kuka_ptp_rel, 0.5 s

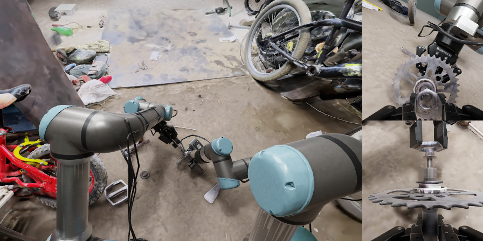R joints 101 -76 139 -176 -76 -210, 420 -11 40, 31 31 -90, 70 -71 -1, 23. L joints 73 -52 88 -83 -143 -71, 495 64 99, -63 -64 -44, -77 45 45, 36. Camera -69 79 925, 66 -4 -75, -7 -100 0

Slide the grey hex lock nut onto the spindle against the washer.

R: GRIP(0.0)
L: PTP_REL {A1 -1.39, A2 -0.52, A3 2.85, A4 -3.75, A5 -0.93, A6 -1.75}
L: GRIP(0.0)
